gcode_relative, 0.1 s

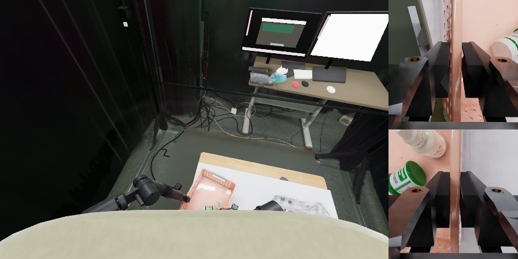R 342 -141 93, 29 11 -95, -46 -86 -24, 7. L 421 49 92, 12 -45 -88, -44 -82 36, 10. Base. Camera 117 1 988, 66 1 -75, 0 -100 -1

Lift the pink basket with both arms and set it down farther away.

T1 G91 G1 X1.1 Y-1.2 Z2.7 A0.0 B0.1 C0.1 S1.2
T2 G91 G1 X0.3 Y-0.9 Z2.4 A0.0 B0.0 C0.0 S4.1
